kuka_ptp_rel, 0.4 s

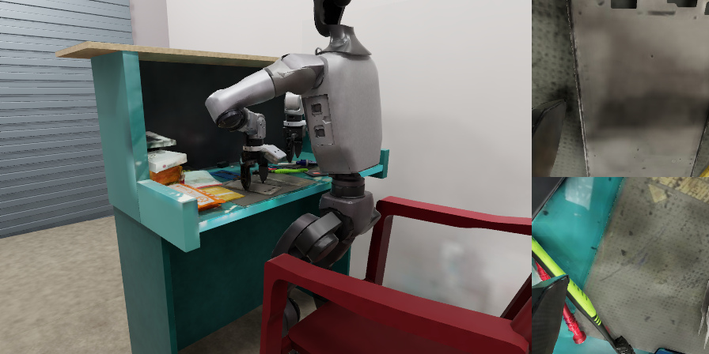R joints -73 -37 78 -22 -25 -25 81, 165 -33 74, -1 0 -100, -42 91 0, 81. L joints -42 65 -66 -27 37 -11 -73, 167 129 18, 0 0 -100, -27 96 0, 81. Camera -523 729 276, 71 -66 -25, -68 -73 0

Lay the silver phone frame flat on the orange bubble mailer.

L: PTP_REL {A1 -0.16, A2 0.44, A3 0.19, A4 0.08, A5 -0.51, A6 -0.47, A7 0.45}
L: GRIP(55.6)
